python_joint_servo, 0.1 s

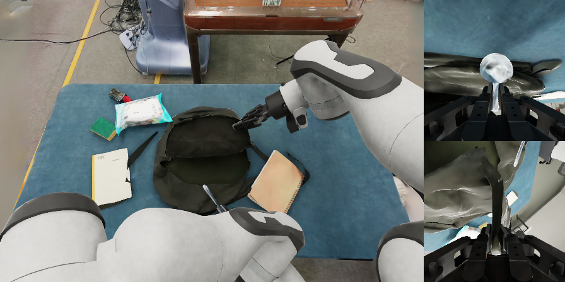R joints -30 21 27 -113 47 106 52, 547 -111 227, -18 82 -55, -76 24 60, 11. L joints -20 28 -47 -137 76 103 -26, 305 -57 64, 64 48 -61, -60 80 0, 8. Camera 215 -40 855, 40 2 -91, 0 -100 -2
right.servo_j([-0.525, 0.364, 0.469, -1.972, 0.817, 1.842, 0.908])
right.gripper.move(0.011)
left.servo_j([-0.352, 0.489, -0.821, -2.399, 1.319, 1.794, -0.450])
left.gripper.move(0.008)

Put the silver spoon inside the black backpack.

right.gripper.move(0.000)
left.servo_j([-0.341, 0.480, -0.823, -2.405, 1.325, 1.807, -0.441])
left.gripper.move(0.000)
